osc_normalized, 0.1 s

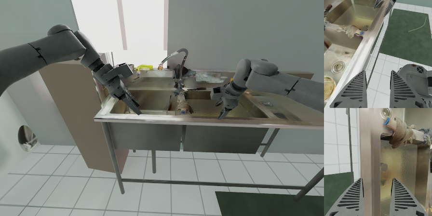R 705 -306 71, 50 -2 -86, 86 -4 50, 79. L 599 148 151, 14 -53 -84, -97 -25 0, 68. Base. Camera 45 27 475, 86 0 -50, 1 -100 1

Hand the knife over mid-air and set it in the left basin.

[0.000, 0.000, 0.000, 0.000, 0.000, 0.000, -0.32, 0.000, 0.000, 0.000, 0.000, 0.000, 0.000, -0.14, 0.025, -0.017, 0.003]
